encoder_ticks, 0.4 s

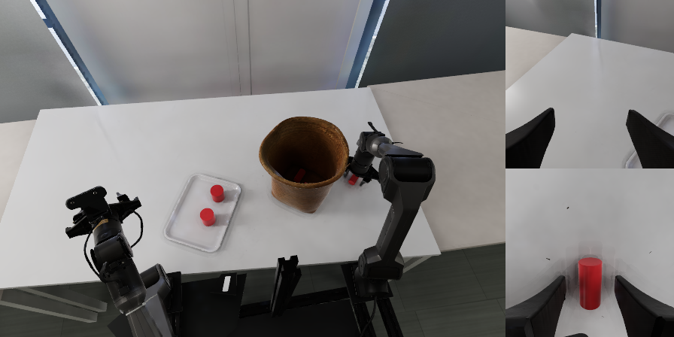R joints -5 111 -62 -2 45 34, 341 -351 20, 2 -5 -100, -64 -77 2, 56. L joints 27 28 -34 2 43 -2, 172 393 280, 75 44 -50, 46 -88 -10, 79. Camera -182 21 972, 53 -1 -85, -6 -100 -2
1996,3316,1339,2027,2556,2431,56,2352,2371,1660,2072,2542,2026,79

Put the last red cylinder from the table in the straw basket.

1996,3316,1339,2022,2552,2431,51,2352,2371,1660,2072,2542,2026,80
